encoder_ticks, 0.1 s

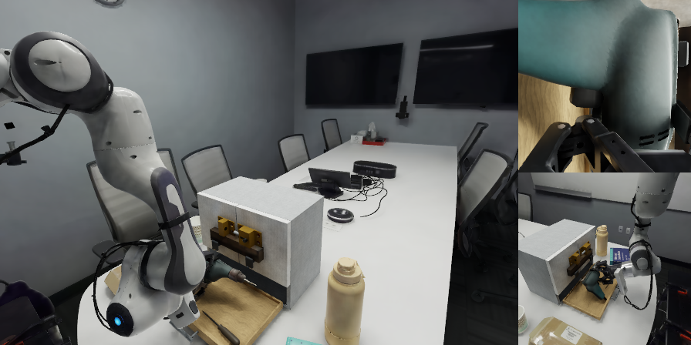R joints -10 45 -10 -136 151 108 -78, 554 -99 135, 92 17 -36, 37 -7 92, 67. Camera 64 -586 664, 81 50 -30, 51 -86 -3
1935,2557,1931,503,3766,3272,1159,67

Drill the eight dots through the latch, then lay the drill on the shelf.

1927,2525,1933,485,3759,3259,1156,27
